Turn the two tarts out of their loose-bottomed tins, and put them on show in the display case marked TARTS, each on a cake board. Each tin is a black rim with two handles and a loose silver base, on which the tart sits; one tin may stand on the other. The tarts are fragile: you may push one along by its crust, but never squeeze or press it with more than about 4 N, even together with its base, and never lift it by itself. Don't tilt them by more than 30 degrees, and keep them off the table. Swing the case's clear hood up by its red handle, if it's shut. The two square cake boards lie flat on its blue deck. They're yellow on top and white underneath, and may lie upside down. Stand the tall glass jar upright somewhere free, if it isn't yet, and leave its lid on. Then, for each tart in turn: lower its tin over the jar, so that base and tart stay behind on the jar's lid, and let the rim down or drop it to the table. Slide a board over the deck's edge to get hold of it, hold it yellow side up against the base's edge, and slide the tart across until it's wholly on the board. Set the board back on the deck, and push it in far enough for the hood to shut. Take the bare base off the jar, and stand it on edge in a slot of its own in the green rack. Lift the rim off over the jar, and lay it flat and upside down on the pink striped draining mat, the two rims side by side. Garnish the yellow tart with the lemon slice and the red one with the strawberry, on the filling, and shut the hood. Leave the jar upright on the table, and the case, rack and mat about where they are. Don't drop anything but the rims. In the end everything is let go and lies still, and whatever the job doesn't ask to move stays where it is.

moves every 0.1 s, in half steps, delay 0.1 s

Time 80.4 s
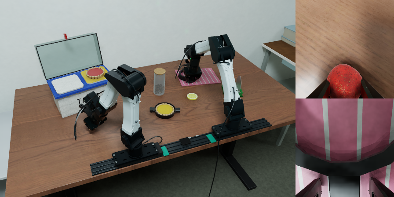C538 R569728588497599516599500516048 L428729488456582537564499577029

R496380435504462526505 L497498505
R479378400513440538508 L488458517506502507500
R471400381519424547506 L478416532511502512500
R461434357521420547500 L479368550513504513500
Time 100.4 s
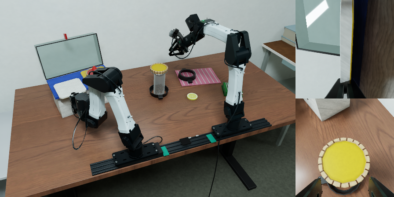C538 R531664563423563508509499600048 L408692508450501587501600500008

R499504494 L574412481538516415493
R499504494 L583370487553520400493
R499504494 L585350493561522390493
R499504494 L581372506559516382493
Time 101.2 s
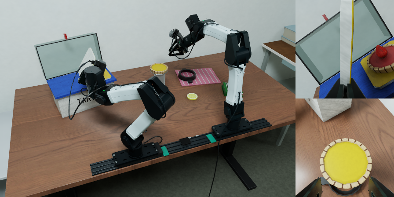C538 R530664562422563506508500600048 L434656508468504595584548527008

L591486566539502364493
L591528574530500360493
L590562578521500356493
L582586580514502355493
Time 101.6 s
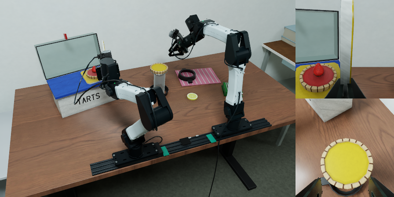C538 R530664562422562506508500600048 L455653520482504598597484519008

L578612581506504353493
L568640581497506353493
L563652580494508356493
L546652584491512363493
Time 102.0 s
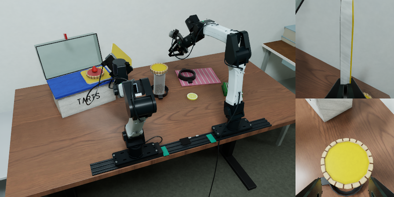C538 R530664562422562506508500600048 L469662534495502600567426505008

L538646588493518370493
L531638573492516393493
L533632562490516412493
L532602534491508445493
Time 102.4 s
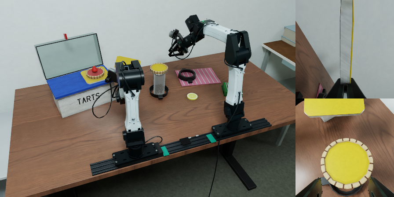C538 R530664562422562506508500600048 L473683548504500600516401500008

L532584513491502469493
L527560500493500485493
L520550496492498492493
L508532498495496497493
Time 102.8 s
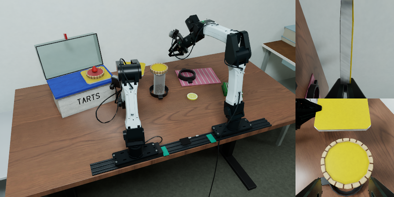C538 R530664562422562506508500600048 L478691551508499600501400499008

L504514501498498498493
L502516500
L502518500
L502518500
L502518502
L502518500
L502518500
L502518500
L502518500
L502518500
L502518500
L502518502
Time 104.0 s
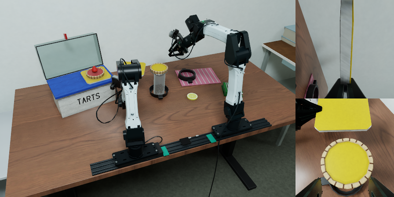C538 R530664562422562506508500600047 L478691551508498600501400498008

L502514500
L502508500
L502504500
L502504500
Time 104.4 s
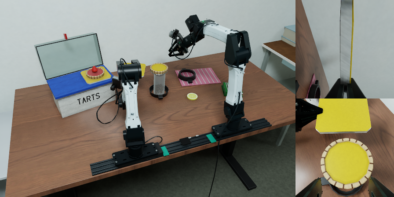C538 R530664562422562506508500600047 L479692552507499600501400499008

L502504500
L502504500
L502504500
L502504500
L500504498
L500504498
L500504498
L500504498
R512500497504498507500 L507510496500496498493
R523500495509496514500 L518514496
R531546493502496516500 L527518494
R534586496496496517500 L528520489496496499493
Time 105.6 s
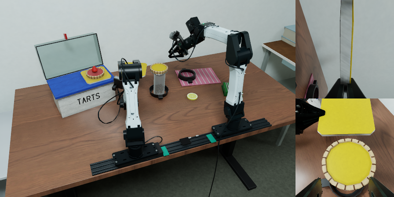C538 R531666561419559506507499600047 L481692552507498600501400498008

R531610501491498514500 L522512489
R525610502491500512500 L516504490498498498493
R510576506494502508500 L506506492
R499560506492502502500 L503510493496500501493
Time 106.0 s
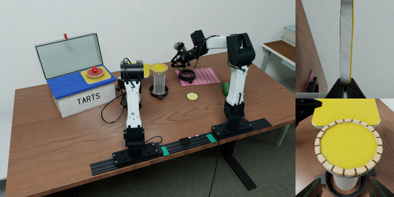C538 R534681561414552506506498600047 L486693552507498600500400498008

R494540510494502499500 L501510494
R492534508 L500510492
R497528507494502499500 L500510492
R499526504493500497500 L500510492
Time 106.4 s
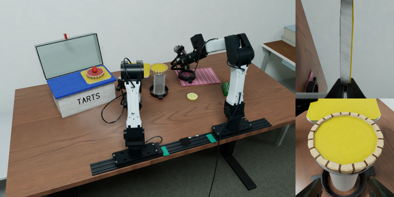C538 R534685562414550507507498600047 L486693552507497600500400497008

R498526502493500497500 L501510494
R498522502493500497500 L501510494
R498522502493500497500 L501508494
R498520502493500497500 L501508494
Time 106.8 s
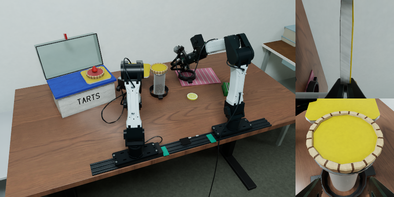C538 R534685562414550507507498600047 L486693552507498600500400498008

R498520502493500497500 L501508494
R498522502493500497500 L501508494
R498520502495500497500 L501508494
R498520502493500497500 L501504496
R498522502493500497500 L502502498
R498520502495500497500 L502502498
R498520502493500497500 L502502498
R498520502493500497500
R498520502493500497500
R498520502495500497500
R498520502495500497500
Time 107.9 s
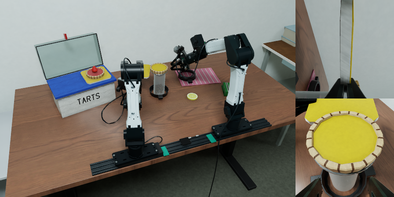C538 R534686562414550507507498600047 L486694551507499600500400499008

R498516502
R500514502
R500514502
R500512502
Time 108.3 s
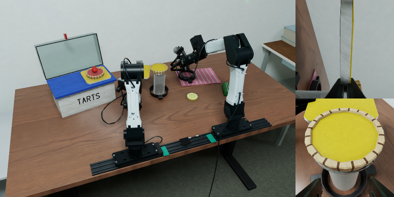C538 R534687563414550507507499600047 L486694551507500600500400500008

R500508500 L500496498
R500508500 L500496498
R500506500 L500496500
R500506500 L500494500
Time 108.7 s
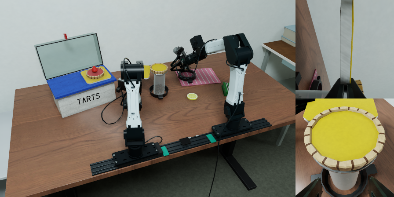C538 R534687563414551506507500600047 L486695551507500600501400500008

R500506500 L500494500
R500506500 L500494500
R500504500 L500494500
L500494500
L500494500
L500494500
L500480500506500499493
L502466500508500498493
L500466500508500498493
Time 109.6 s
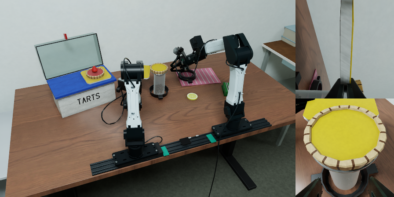C538 R534688563414551506507500600047 L486693551507499600501400499008

L502474500508500498493
L500504500500500498493
L500524502494500499493
L500522502
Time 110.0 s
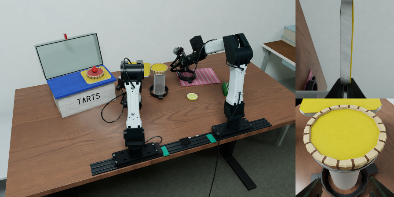C538 R534688563414551506507500600047 L486691551507497600501400497008

L500522502
L500522500
L500522502
L500522502
L500522502
L500522502
L500522502
L500518502
L500510500
hold
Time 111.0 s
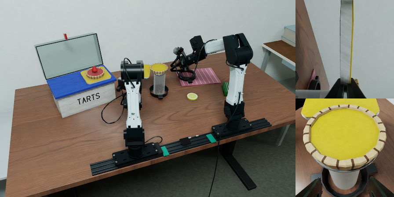C538 R534688563414551506507500600047 L486693551507499600501400499008

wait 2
R491498504498502500500
R483496508498504500500
R473486514500506502500
R468472522507506505500
R466472522507506505500
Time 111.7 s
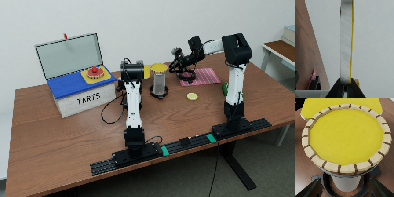C538 R530689562414551506508502600047 L486694551507499600501400499008

R468474522505506503500
R463480519503506503500
R459480520503506503500
R453484519502506502500
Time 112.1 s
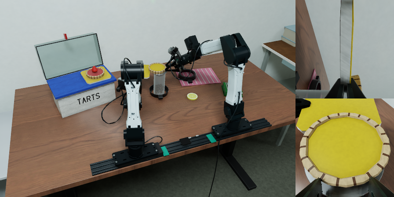C538 R526688563414551507509501600047 L486694551507500600501400499008

R449484520502504502500
R447486520505504503500
R447486520505504503500
R449486520502506502500
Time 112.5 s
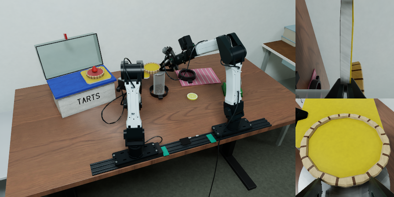C538 R518688564414550507509501600047 L486694551507500600501400500008

R447484520503506503500
R445478521505504505500
R445478521505504505500
R445478521505504503500
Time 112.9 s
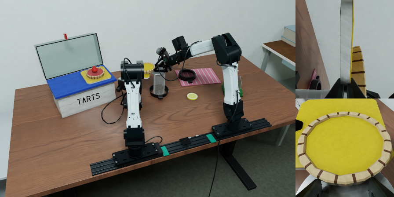C538 R508689565414551507509501600047 L486694551507500600501400500008

R445478521505504505500
R449478520505504505500
R455478516505504505500
R463476517505502505500
